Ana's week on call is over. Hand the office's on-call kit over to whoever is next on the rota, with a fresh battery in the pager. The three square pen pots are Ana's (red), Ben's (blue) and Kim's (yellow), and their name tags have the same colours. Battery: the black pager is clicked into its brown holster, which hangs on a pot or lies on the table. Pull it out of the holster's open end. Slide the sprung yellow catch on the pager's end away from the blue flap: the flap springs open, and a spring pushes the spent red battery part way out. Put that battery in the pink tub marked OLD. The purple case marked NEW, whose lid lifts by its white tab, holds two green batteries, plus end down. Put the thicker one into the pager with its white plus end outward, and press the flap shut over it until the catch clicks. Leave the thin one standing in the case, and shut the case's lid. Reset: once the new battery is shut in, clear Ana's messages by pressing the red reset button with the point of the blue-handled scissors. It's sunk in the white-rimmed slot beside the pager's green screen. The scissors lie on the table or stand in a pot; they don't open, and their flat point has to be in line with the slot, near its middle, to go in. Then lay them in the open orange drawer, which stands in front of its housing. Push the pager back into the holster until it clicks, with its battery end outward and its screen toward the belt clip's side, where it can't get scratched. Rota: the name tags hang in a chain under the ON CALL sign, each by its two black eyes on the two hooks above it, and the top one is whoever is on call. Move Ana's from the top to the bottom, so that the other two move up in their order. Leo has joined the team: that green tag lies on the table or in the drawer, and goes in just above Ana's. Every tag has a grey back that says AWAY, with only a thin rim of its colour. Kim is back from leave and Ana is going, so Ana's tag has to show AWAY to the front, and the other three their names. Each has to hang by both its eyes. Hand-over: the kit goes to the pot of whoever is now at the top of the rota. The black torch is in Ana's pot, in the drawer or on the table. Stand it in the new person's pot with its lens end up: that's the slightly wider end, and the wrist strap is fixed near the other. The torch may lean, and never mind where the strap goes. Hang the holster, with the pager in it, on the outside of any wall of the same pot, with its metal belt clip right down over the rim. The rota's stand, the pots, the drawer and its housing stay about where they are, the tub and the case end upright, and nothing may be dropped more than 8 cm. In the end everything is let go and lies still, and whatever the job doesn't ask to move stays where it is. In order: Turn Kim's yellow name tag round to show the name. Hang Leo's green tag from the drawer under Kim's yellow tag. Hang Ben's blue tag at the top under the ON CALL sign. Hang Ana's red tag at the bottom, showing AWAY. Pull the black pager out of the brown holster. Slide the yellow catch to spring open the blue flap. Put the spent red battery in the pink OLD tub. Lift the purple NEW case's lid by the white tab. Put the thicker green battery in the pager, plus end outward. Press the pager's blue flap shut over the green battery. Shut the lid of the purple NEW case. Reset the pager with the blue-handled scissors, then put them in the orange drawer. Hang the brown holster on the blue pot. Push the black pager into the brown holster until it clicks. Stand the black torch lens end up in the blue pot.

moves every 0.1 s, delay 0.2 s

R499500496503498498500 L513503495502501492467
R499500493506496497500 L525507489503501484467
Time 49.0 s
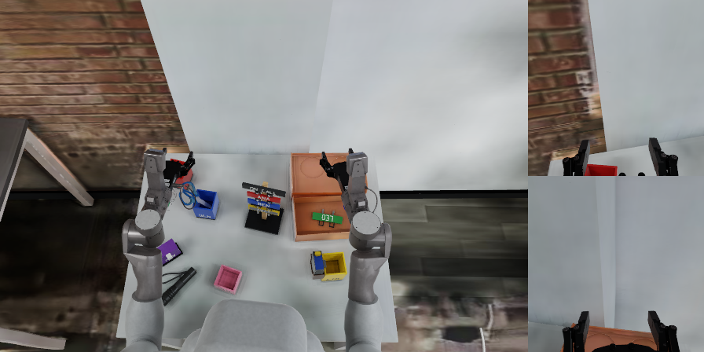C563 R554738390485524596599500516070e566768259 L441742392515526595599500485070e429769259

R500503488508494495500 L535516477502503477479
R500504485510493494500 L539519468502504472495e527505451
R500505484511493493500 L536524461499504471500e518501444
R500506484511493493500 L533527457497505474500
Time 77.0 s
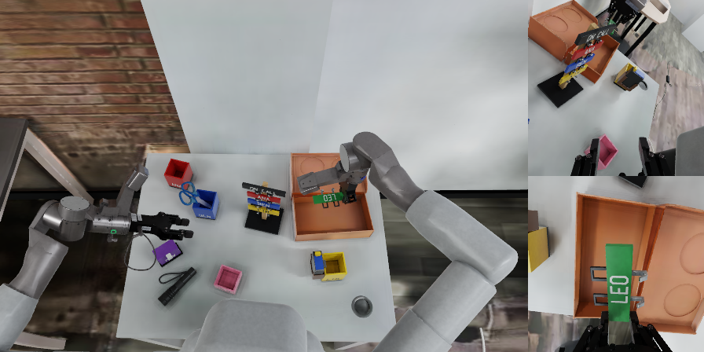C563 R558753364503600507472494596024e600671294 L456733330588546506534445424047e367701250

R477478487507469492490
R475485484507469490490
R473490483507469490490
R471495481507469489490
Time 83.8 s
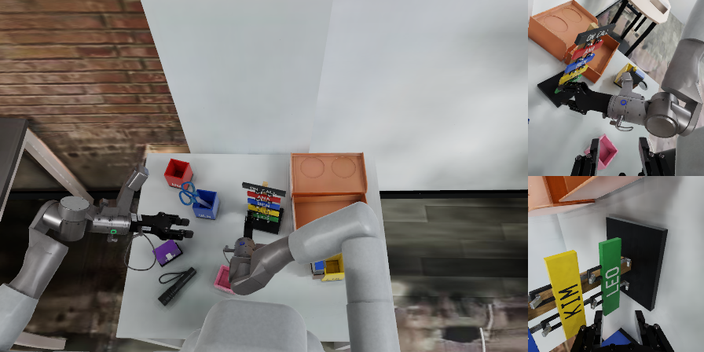C563 R490787358499562578483577438038e551694317 L456733330588546506534445424047e367702250

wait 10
R500496495 L505503504505501502491
R500493490 L510507508511503503491
R498487485498502505500 L518509510517505504494
R498483482495504509500 L520511512521505506500
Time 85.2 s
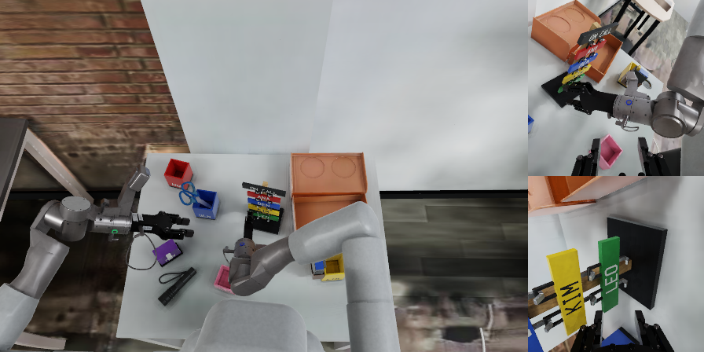C563 R490785356499562578484577438038e553694317 L457735332587548509534452419040e367703251

R497483486490509519500 L520512511522506506500
R496484491485513527500 L519513510522506505500
R502484494483515529500 L517514510522506504500
R506482495484515530500 L516515509522505504500
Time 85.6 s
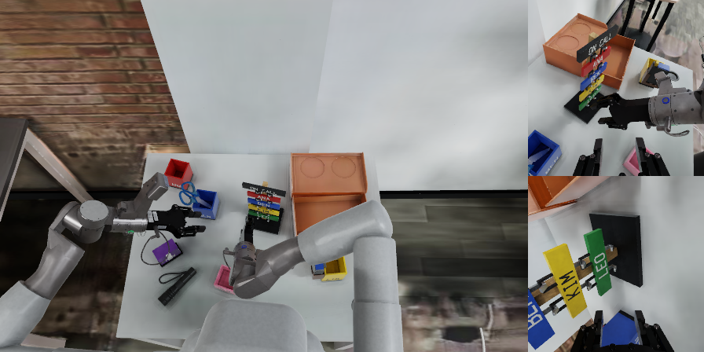C563 R488780349490572569459560432038e563692316 L464740338583552519531484406039e368707254

R511481496485515530500e560501483 L514515510521505504500
R515482496485515530500e561505476 L514515508521505504500
R519479498486515530500 L514515509522505504500
R523479498486515531500 L514515508522505504500
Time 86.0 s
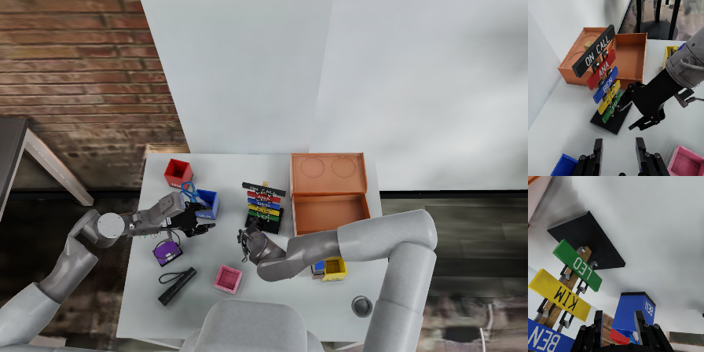C563 R490772347470577556427519434038e586693309 L469746344581549531525519405039e368710255

R527479499486515531500 L513514508521505503500
R530480500487516531500 L512514508521505502500
R532480502488516531500 L511514509521505502500
R533482502488516531500 L511515509521505503500
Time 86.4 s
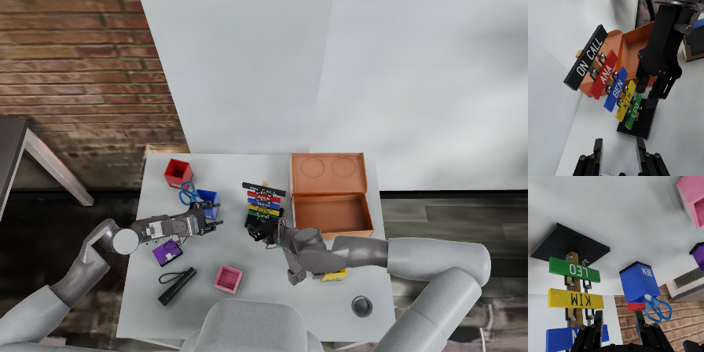C563 R499763346446568550418470451038e609698292 L474751348581542541516552416039e370715256

R533484504489516531500 L512514509521505503500
R531486504490516532500 L513513509521505502500
R528489505490516532500 L513511509521505502500
R525492505489515531500 L513511509521505502500
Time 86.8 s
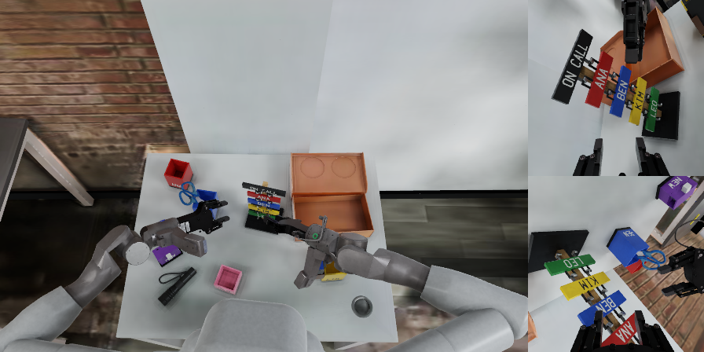C563 R511753347428542555439424478038e623703270 L479757353583530548506580440039e373724259

R521497506489515531500 L513510509522505503500e514528505
R516500507490515531500 L514510509522505503500e516528506
R509505505491513528500 L513507509519504502500
R504507504492511525500 L512507509517504502500
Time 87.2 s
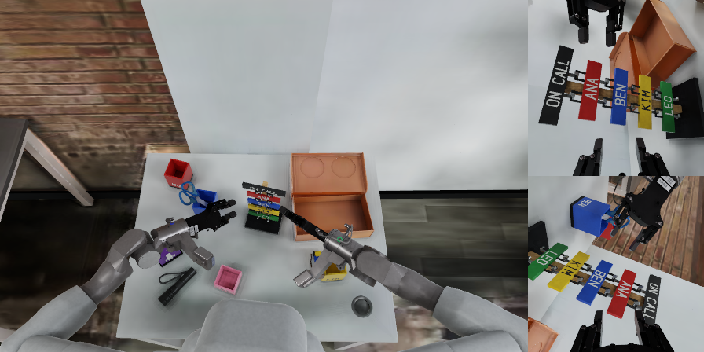C563 R517748350426517565474404496038e625706263 L483760356585519549498594467039e377732261

R499507502494508518500e495518507 L510503507513503501500
R498508501495505512500e496516505 L507502505508502500500
R499505500497502506500 L504500502504501500500
R500504500
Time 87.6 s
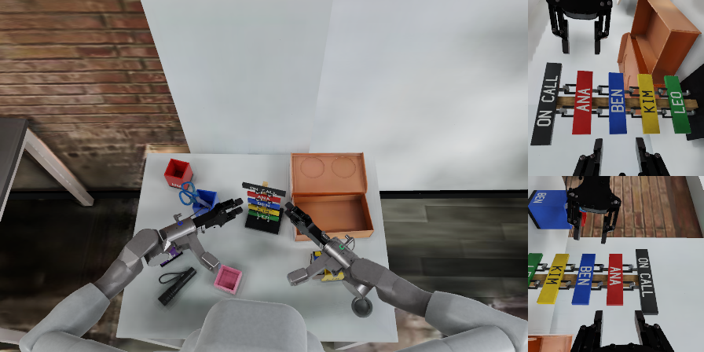C563 R518749351432502573502400506038e624710265 L487762358587512548495599486039e381738263

hold
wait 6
L505500503498501499500
L509500505497502499500
L510500505498502499500
